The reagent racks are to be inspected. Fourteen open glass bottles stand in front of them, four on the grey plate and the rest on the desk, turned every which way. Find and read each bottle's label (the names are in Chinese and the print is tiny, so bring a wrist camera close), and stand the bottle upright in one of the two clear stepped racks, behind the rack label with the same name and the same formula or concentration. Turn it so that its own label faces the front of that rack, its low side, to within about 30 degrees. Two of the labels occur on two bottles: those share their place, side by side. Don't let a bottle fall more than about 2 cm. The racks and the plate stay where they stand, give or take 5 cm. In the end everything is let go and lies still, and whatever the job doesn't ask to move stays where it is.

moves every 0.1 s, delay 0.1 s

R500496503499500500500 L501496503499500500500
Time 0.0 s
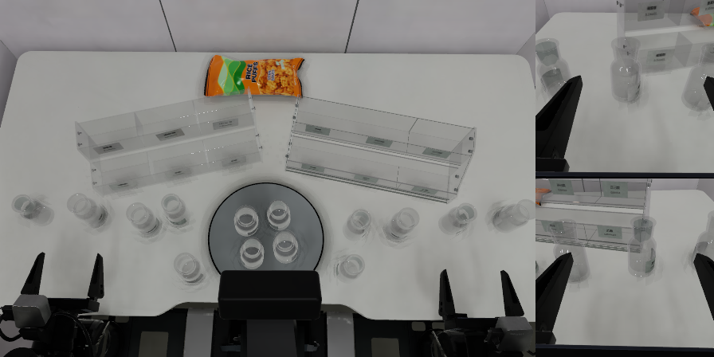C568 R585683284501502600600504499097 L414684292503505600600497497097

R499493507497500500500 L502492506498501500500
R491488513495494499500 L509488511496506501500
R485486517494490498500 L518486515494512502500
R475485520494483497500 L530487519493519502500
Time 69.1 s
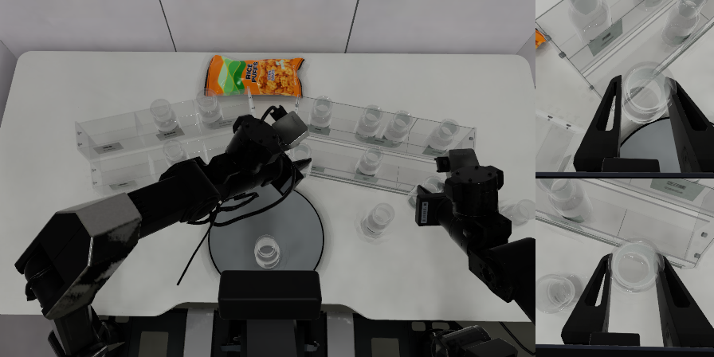C568 R570679323490572569599500514034 L516675337564559549562499421035

R518500531501487500490 L521507527498485501490
R515501522500494501490 L516510517499492501490
R508500511 L508509507499496501490
R506498505 L504502503
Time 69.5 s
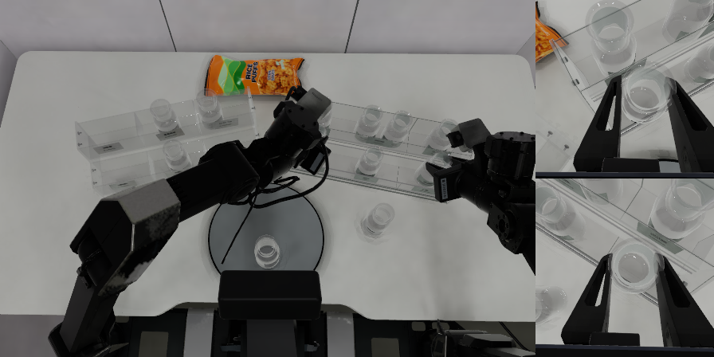C568 R575680333476571566594501533034 L523678347552562559576498435035

R503497502 L503497500
R503497501 L502496500
R503497501 L501497500
R503497501 L501497499
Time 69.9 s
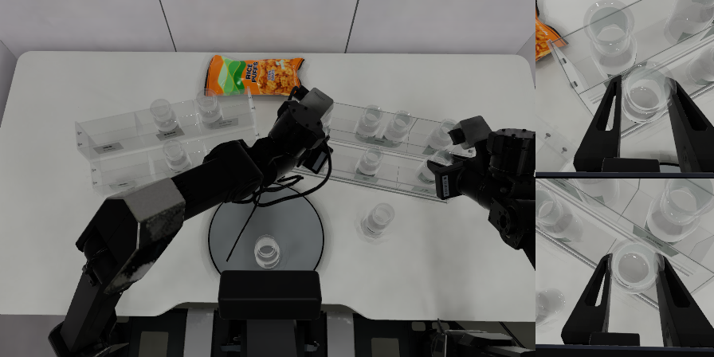C568 R575680333477571566595501533034 L523678347552562559576498435035

R502498501 L501497499
R501498501 L501498499
L500498500
L500498500
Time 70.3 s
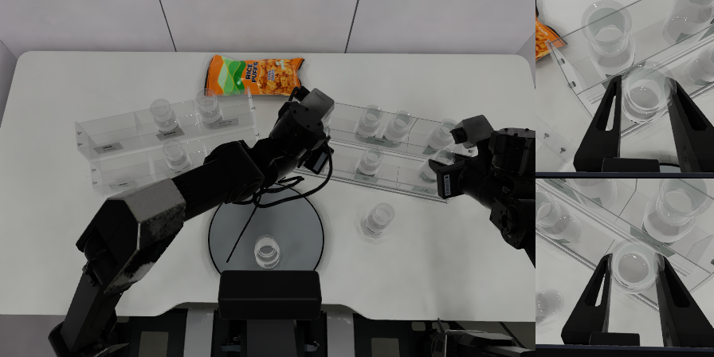C568 R576679334477571566595501532034 L524678347552561559576498435035

hold
hold
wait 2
R501502500500500498490 L501504500501500502490
R502504500 L502508501502500503490
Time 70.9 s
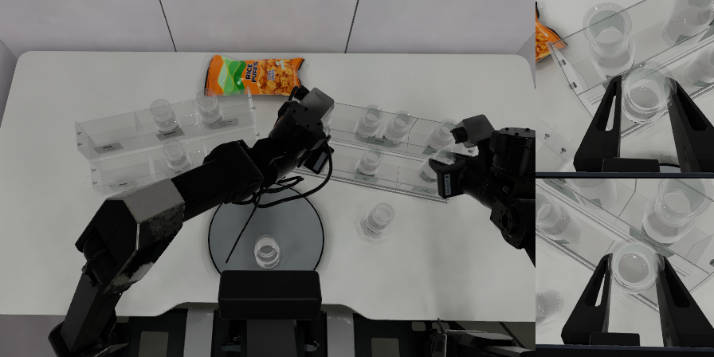C568 R576679334477571567595500532034 L523677347552561560576498436035

R501507500 L503512500
R501510500 L502514499
R501512500 L500515500
R500513500 L500514500
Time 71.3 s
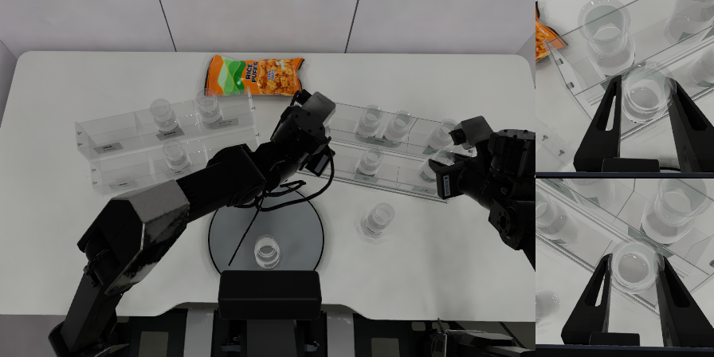C568 R576681334477570567595499533034 L524681347551561561576500436035

R500516500 L500516500
R500518500 L500518501
R500519499 L500520501
R500519499 L500520501
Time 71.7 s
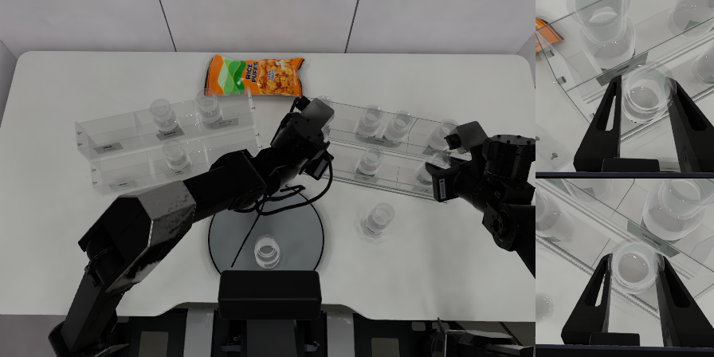C568 R576686335477570567595499533034 L524685347552560561576500436035

R500517499 L500519500
R501515499 L500516500
R500509499 L500510501
R500505499 L500505501
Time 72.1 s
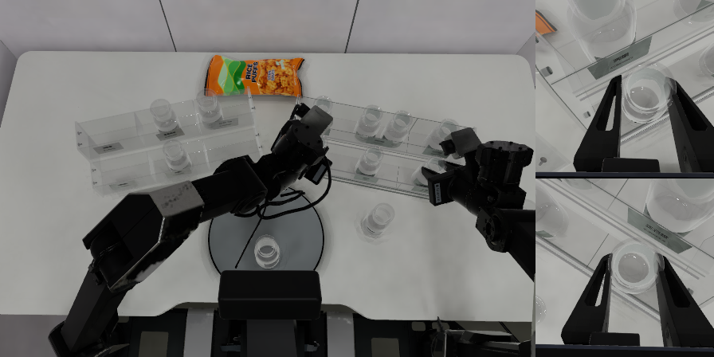C568 R576691334477571567595499533034 L524691347551561561576500435035

R500502500 L500502501
L500502500
L500502500
hold
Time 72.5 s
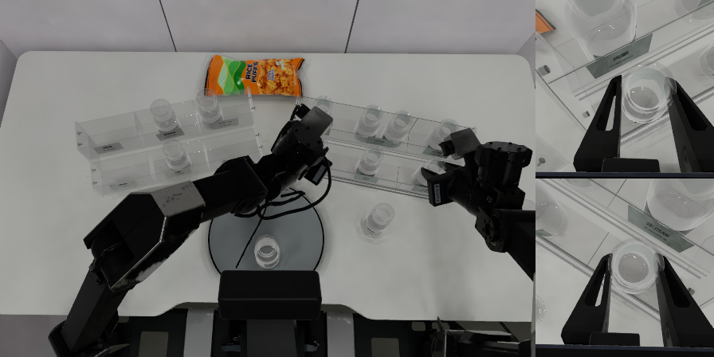C568 R576691335477571567595499533034 L524691347551561561576500435035

hold
hold
hold
hold
R500500500500500499514 L500500500500500500514
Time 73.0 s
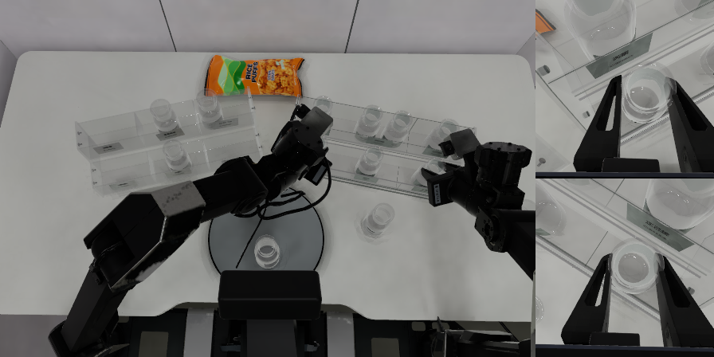C568 R576692334478571567595499532034 L524691347551561561576501435035

R500500500500500499512 L500500500500500500511
R499499499500500500509 L500500500500500500508
L499500499
R501494495 L499497499
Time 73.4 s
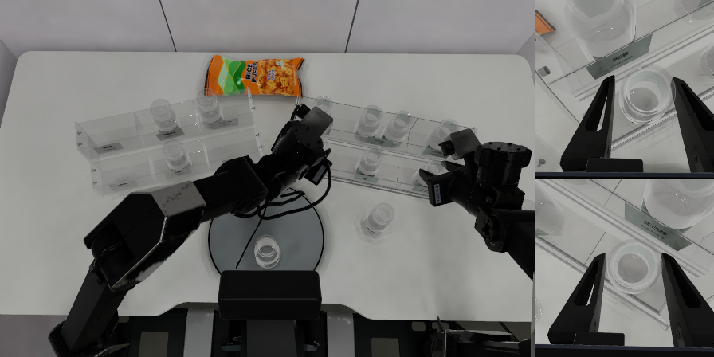C568 R577692335479571567595499532045 L524691347551561561576501435045

R502488491 L499494499
R506475485502508500500 L500483500
R509465481504516501500 L500474500
R513465478507526501508 L504463497501503498508
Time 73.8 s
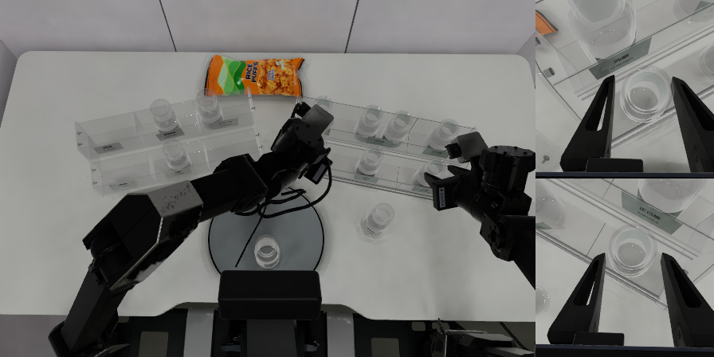C568 R579685329486571569598499520045 L524687347551562560576501435045

R516469478508533501508 L507457494502505498508
R520483482508534500505 L517469482502507496500
R524494486507535499500 L527485470502509495500
R526504489505535498500 L532502461502511497500
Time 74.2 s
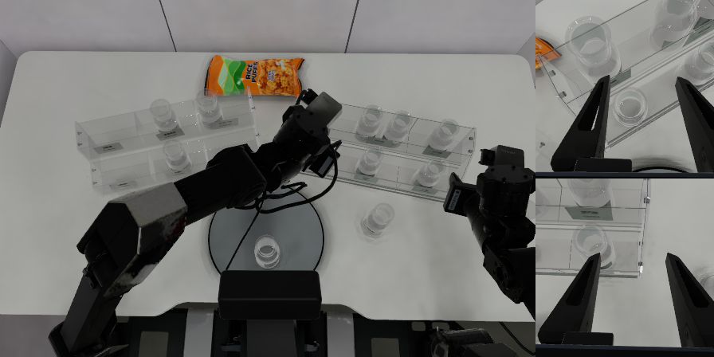C568 R589676322526562574594501466053 L530675341558557558571500429053

R526508490504535498500 L531511460501511497500
R527511491502536497500 L531512461501511497500
R528511492501536496500 L530512462501511497500
R529510494501536496500 L530513463501510497500
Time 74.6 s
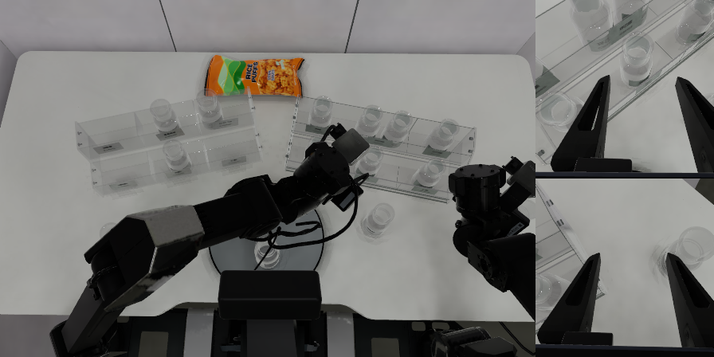C568 R602679318563556553563504422053 L542678327569552550559498420053

R531510493501537495500 L528515465501509498500
R533509492499535495500 L524514470500507498500
R532509493498531496500 L520513476500506499500
R525506494498523497500 L513510484500504500500
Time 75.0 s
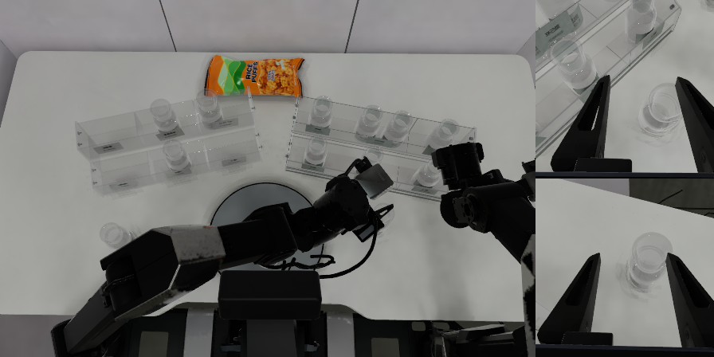C568 R613683315583552519519504402053 L551681316575549543551498414053

R518505496498514498500 L508507489
R510502497499507499500 L504504495
R506499498499503499500 L502501498
R503499499
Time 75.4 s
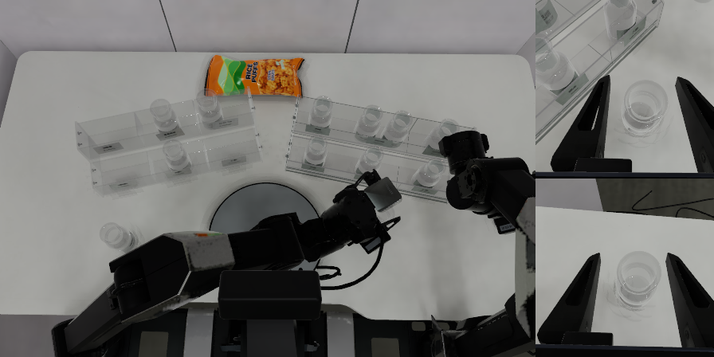C568 R617684314586551508508502400053 L553683313576550542549498413053

R503499499
R503499499
R503499499
R502500499
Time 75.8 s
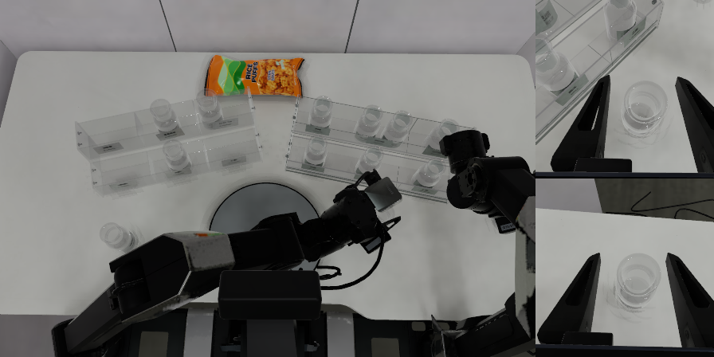C568 R618684314586550508507502400053 L553683313576550542549498413053

hold
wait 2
R500512497 L501513498
R501524495 L501525496
R501528495 L500533496
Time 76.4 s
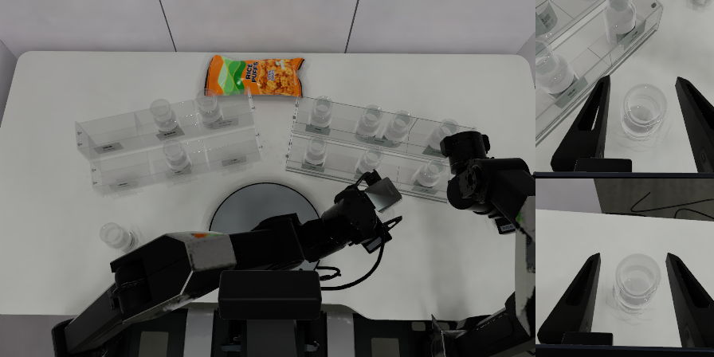C568 R618688313586550508507503400053 L554685313577547542549497413053

R500525497 L499532497
R500515498499500500467 L499518500499500501468
R500506499500500500467 L499508500499500500468
R500501500500500500480 L499501500499500500480
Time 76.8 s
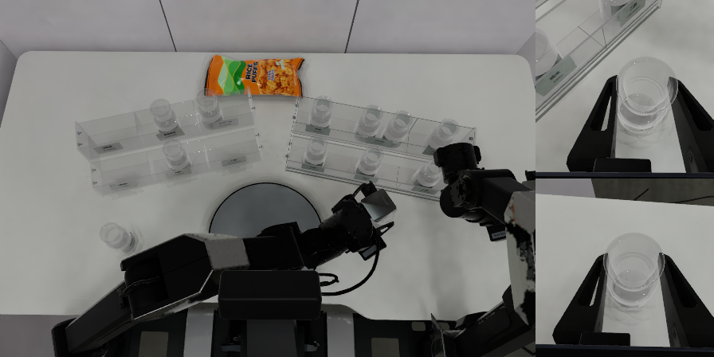C568 R618694313586550507507501400039 L554694312576550542549498413039

R500501500500500501485 L499500500500500500484
R500501499500500501485 L500499500500500500484
R500501499500500500485 L500499500500500500484
R499494500 L499495500
R499487500 L499490500
R493470504501493501490 L491481501500498500490
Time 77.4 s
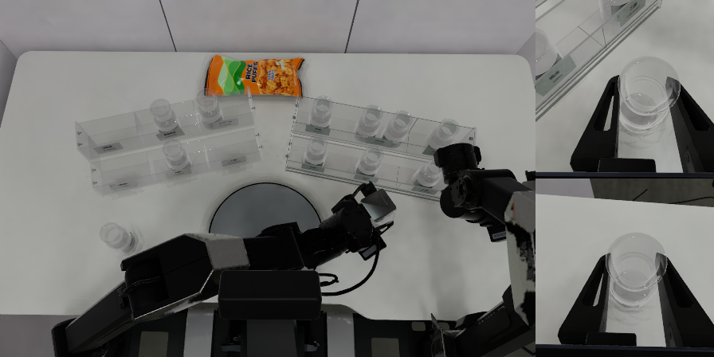C568 R618693312586550506507499400036 L554694312576551541549498413037

R486456507502487501490 L484470503500496499490
R470451513504481500490 L468467505501493497490
R456454519504477500490 L455468507501492497490
R446462523502473501490 L445477508501490498490
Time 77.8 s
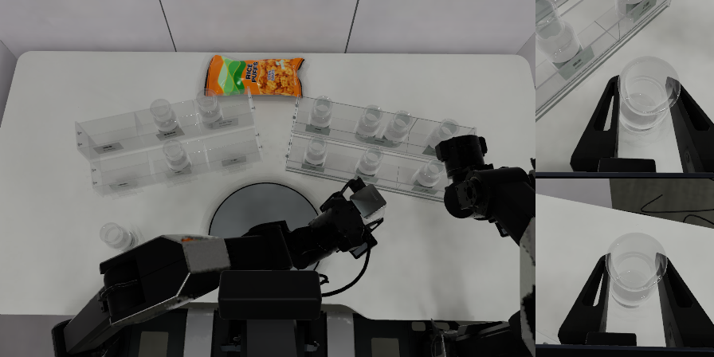C568 R609677316583551524528500404036 L543688312572552546555498417037

R442468523502472501490 L443479509501489497490
R439473522502472501490 L442482508501489497490
R438475522502471501490 L442483508501488498490
R439475522501470501490 L443484508502488498490
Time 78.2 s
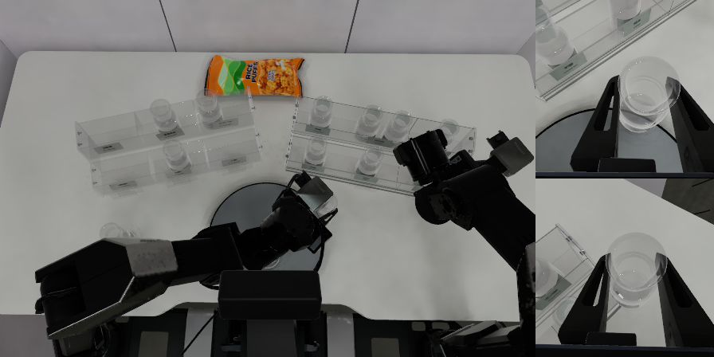C568 R588666325569551552561499421036 L521685316563553557567498426037

R439475521502471502490 L443484507502488497490
R439475520503471502490 L442485507501487497490
R439476520502470502490 L443485507501487498490
R438480520502470502490 L443485508502487498490
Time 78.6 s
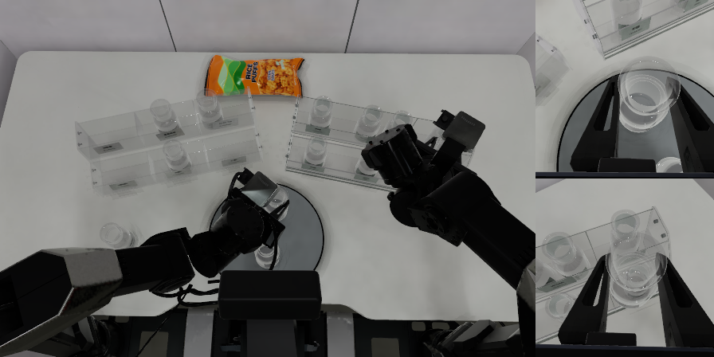C568 R568659332546551572585499447036 L502683318555552566578498437037

R438481520502471502490 L442487508502487498490
R436487520501470502490 L441488507501487498490
R436489520502471502490 L442488507501487498490
R437492519502471502490 L442487508502487498490
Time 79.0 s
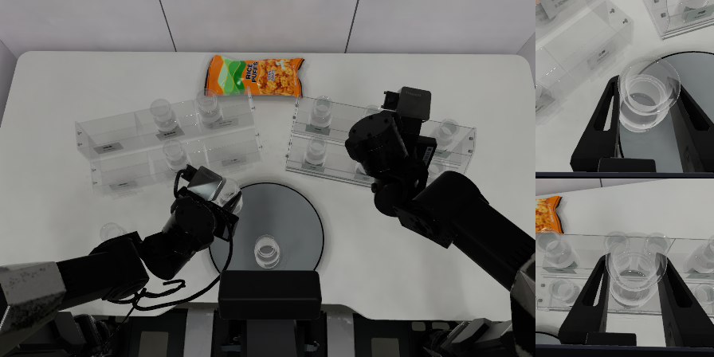C568 R542653341508551586600500491036 L477680321541552575588498453037

R436494519501471502490 L441488507502486498490
R437494519501472501490 L441489507502487498490
R436494519501473501490 L442489507502487498490
R435495520501474502490 L441489507502487498490
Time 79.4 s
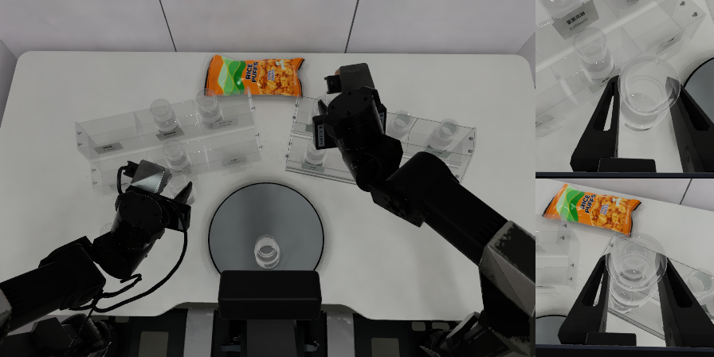C568 R519651349474551582595501530036 L455678324528552581595498469037

R435496520501474501490 L442489507502488498490
R437503522500475501490 L442491513502488499490
R438509523500476501490 L444494517502488499490
R448518524501480501490 L456499523502489499490
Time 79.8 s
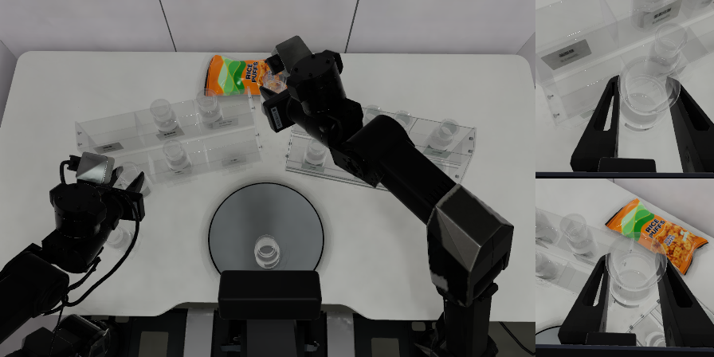C568 R494652357445550567578501563036 L434676329518551584598497481037

R458524524501484501490 L468502527502491500490
R475521518500490500490 L484505523500495501490
R486513513501494501490 L492507517499496501490
R494502506501497501490 L499503510
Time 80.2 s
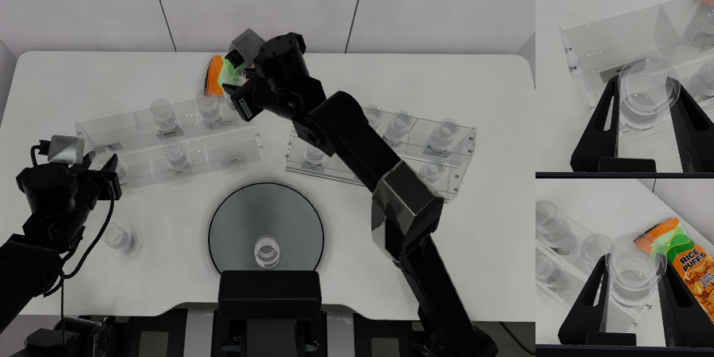C568 R482662364436552556567502575036 L426678337510550586599497490037

R498495502 L500500505
R499494500 L500498502
R500495499 L499497502
R500496500 L500497502
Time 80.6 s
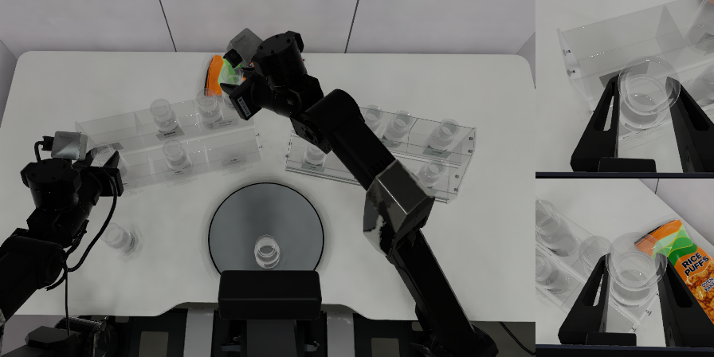C568 R481662365435551556566501575036 L426678337510551586599498490037

R499496500 L500497502
R499497500 L500497501
L500498500
hold
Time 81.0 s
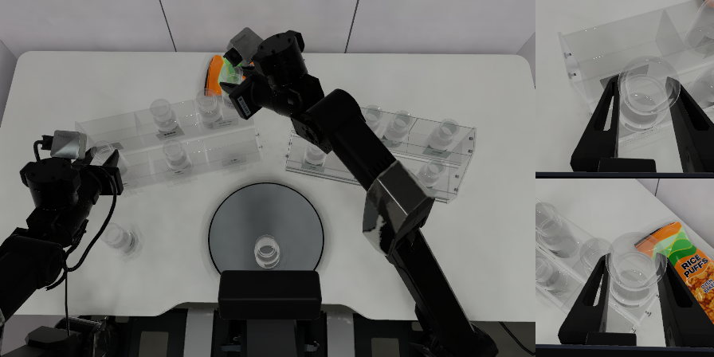C568 R481661365435550557566501575036 L426677338510550586599498490037

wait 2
R500505501501500499490 L500503502
R501511502 L500506505500500499490
R501513502 L500509503
R503512499 L500513501
